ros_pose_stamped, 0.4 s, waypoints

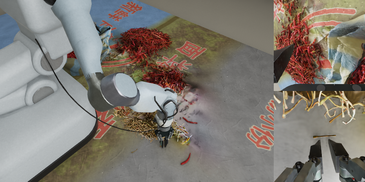R 158 -557 12, -11 -17 -98, 87 -50 -1, 14. L 379 218 202, 39 -43 -81, -65 49 -58, 101. Camera -344 -845 990, 51 48 -72, 69 -73 0
right_pose: {position: {x: 0.1577, y: -0.5568, z: 0.0120}, orientation: {x: 0.861, y: 0.498, z: -0.092, w: 0.048}}
right_gripper: {position: 0.0140}
left_pose: {position: {x: 0.3794, y: 0.2181, z: 0.2018}, orientation: {x: -0.408, y: 0.860, z: -0.293, w: 0.088}}
left_gripper: {position: 0.1010}

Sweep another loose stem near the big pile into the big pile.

right_pose: {position: {x: 0.1570, y: -0.5615, z: 0.0117}, orientation: {x: 0.862, y: 0.495, z: -0.093, w: 0.050}}
right_gripper: {position: 0.0144}
left_pose: {position: {x: 0.3794, y: 0.2182, z: 0.2018}, orientation: {x: -0.409, y: 0.860, z: -0.293, w: 0.089}}
left_gripper: {position: 0.1014}
